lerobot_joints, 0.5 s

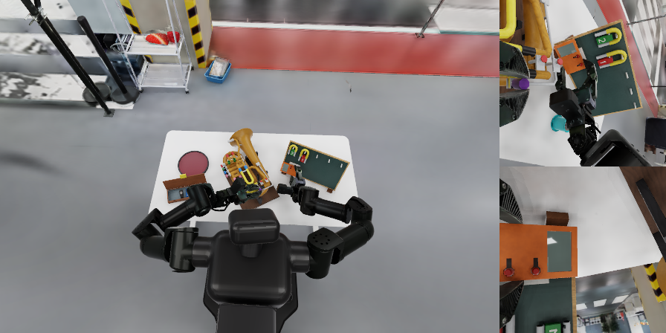R joints -58 -54 98 -106 -18 42 -30, 561 -227 50, 89 10 -45, 46 -19 87, 68. L joints -18 48 -37 -141 51 52 3, 368 -27 189, 43 -74 -52, -86 -50 0, 15. Camera -147 -10 1415, 47 3 -88, 5 -100 -1
{"right_j1.pos": -57.7, "right_j2.pos": -53.8, "right_j3.pos": 97.9, "right_j4.pos": -105.9, "right_j5.pos": -18.0, "right_j6.pos": 42.4, "right_j7.pos": -29.8, "right_grip.pos": 70, "left_j1.pos": -17.9, "left_j2.pos": 47.8, "left_j3.pos": -36.7, "left_j4.pos": -140.6, "left_j5.pos": 50.9, "left_j6.pos": 52.3, "left_j7.pos": 3.3, "left_grip.pos": 15}

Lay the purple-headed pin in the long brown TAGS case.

{"right_j1.pos": -57.7, "right_j2.pos": -53.6, "right_j3.pos": 97.9, "right_j4.pos": -105.2, "right_j5.pos": -17.9, "right_j6.pos": 42.0, "right_j7.pos": -29.6, "right_grip.pos": 58, "left_j1.pos": -18.2, "left_j2.pos": 47.6, "left_j3.pos": -35.9, "left_j4.pos": -141.7, "left_j5.pos": 51.8, "left_j6.pos": 52.2, "left_j7.pos": 3.2, "left_grip.pos": 4}
